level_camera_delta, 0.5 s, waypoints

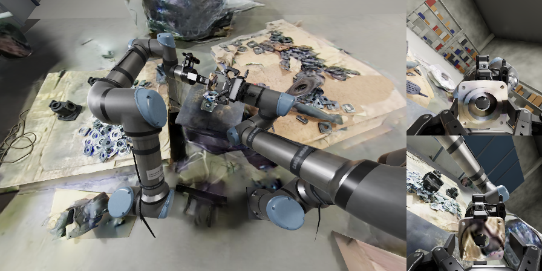R 31 393 423, -81 17 57, 31 -70 65, 88. L 32 398 423, 81 -17 -55, -50 -70 -51, 76. Camera 567, -3 93 38, 100 3 0

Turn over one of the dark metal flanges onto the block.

R571523471463506494500 L462535560552513547477
